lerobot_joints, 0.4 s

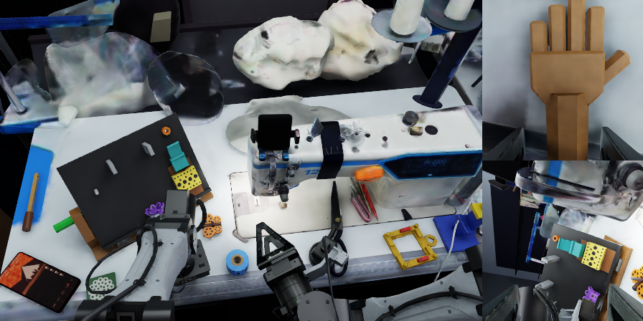R joints 82 75 14 58 67 78, 191 25 176, 97 26 -3, 4 -26 -97, 61. L joints -7 75 34 -44 -3 -21, 200 193 18, 11 5 -99, 24 -97 -2, 51. Camera -95 109 820, 58 -7 -81, -13 -99 0
{"right_j1.pos": 81.9, "right_j2.pos": 74.7, "right_j3.pos": 13.5, "right_j4.pos": 57.5, "right_j5.pos": 66.9, "right_j6.pos": 78.5, "right_grip.pos": 62, "left_j1.pos": -7.5, "left_j2.pos": 74.8, "left_j3.pos": 34.3, "left_j4.pos": -43.5, "left_j5.pos": -3.4, "left_j6.pos": -21.3, "left_grip.pos": 51}

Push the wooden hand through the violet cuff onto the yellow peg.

{"right_j1.pos": 81.9, "right_j2.pos": 74.7, "right_j3.pos": 13.5, "right_j4.pos": 57.5, "right_j5.pos": 66.9, "right_j6.pos": 78.5, "right_grip.pos": 63, "left_j1.pos": -7.5, "left_j2.pos": 75.0, "left_j3.pos": 34.3, "left_j4.pos": -42.5, "left_j5.pos": -3.5, "left_j6.pos": -21.3, "left_grip.pos": 51}
